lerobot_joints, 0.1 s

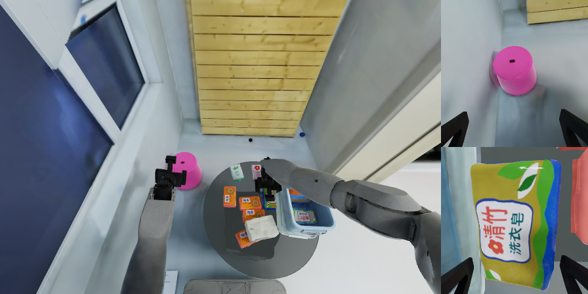R joints -50 -25 91 53 50 44 57, 565 -189 37, -14 -19 -97, 6 98 -20, 85. L joints -6 8 1 -97 -1 39 1, 590 297 202, 78 9 -62, -1 -99 -15, 89. Torso joints -429. Base. Camera 157 60 942, 62 1 -78, 1 -100 -1
{"right_j1.pos": -50.0, "right_j2.pos": -24.8, "right_j3.pos": 90.9, "right_j4.pos": 52.5, "right_j5.pos": 49.5, "right_j6.pos": 43.8, "right_j7.pos": 57.5, "right_grip.pos": 95, "left_j1.pos": -6.4, "left_j2.pos": 8.3, "left_j3.pos": 0.9, "left_j4.pos": -96.6, "left_j5.pos": -1.0, "left_j6.pos": 39.4, "left_j7.pos": 0.7, "left_grip.pos": 99, "t1.pos": -428.9, "forward.pos": 0.0, "left.pos": 0.0, "turn_left.pos": 0.0}

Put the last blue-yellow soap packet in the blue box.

{"right_j1.pos": -49.5, "right_j2.pos": -24.4, "right_j3.pos": 91.2, "right_j4.pos": 51.9, "right_j5.pos": 50.1, "right_j6.pos": 43.8, "right_j7.pos": 56.7, "right_grip.pos": 51, "left_j1.pos": -6.4, "left_j2.pos": 8.3, "left_j3.pos": 0.9, "left_j4.pos": -96.6, "left_j5.pos": -1.0, "left_j6.pos": 39.4, "left_j7.pos": 0.7, "left_grip.pos": 99, "t1.pos": -428.9, "forward.pos": 0.0, "left.pos": 0.0, "turn_left.pos": 0.0}
